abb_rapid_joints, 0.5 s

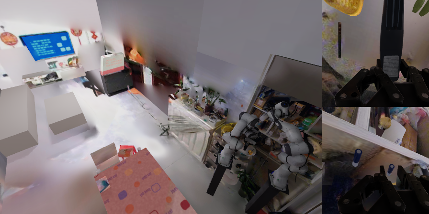R joints -22 -36 42 -114 12 126 15, 490 -32 594, 66 2 -75, -5 100 -2, 31. L joints -27 16 -5 -147 11 163 -34, 367 65 12, 1 2 -100, 18 98 3, 42. Camera -1488 495 1805, 70 38 -61, 48 -88 0
T_ROB_R: MoveAbsJ [-22.1,-35.5,42.2,-113.5,12.0,126.2,14.6], vmax, fine, tool0;
T_ROB_R: g_MoveTo 31.4;
T_ROB_L: MoveAbsJ [-27.3,16.0,-4.8,-147.4,11.0,162.6,-33.5], vmax, fine, tool0;
T_ROB_L: g_MoveTo 41.5;

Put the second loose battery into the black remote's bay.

T_ROB_R: MoveAbsJ [-22.1,-35.4,42.3,-113.4,11.9,126.1,14.7], vmax, fine, tool0;
T_ROB_R: g_MoveTo 0.0;
T_ROB_L: MoveAbsJ [-27.3,17.0,-4.8,-147.0,11.0,162.9,-33.5], vmax, fine, tool0;
T_ROB_L: g_MoveTo 1.3;
